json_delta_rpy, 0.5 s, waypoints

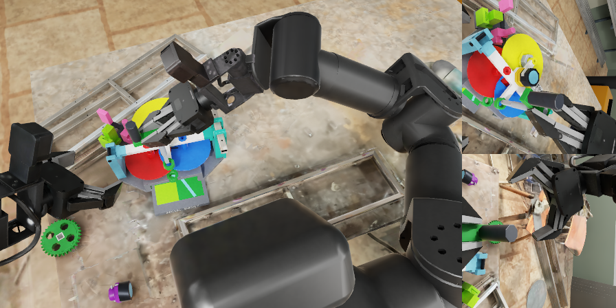R 402 59 350, 3 87 -49, 100 -1 3, 20. L 376 161 327, 50 -65 -58, -80 -61 0, 106. Camera 12 44 877, 48 -18 -86, -35 -94 0

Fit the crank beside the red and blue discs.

{"right": {"position": {"x": 0.5, "y": -1.6, "z": -29.5}, "rotation": {"roll": -1.0, "pitch": 0.7, "yaw": -0.3}, "grip": 0.00}}
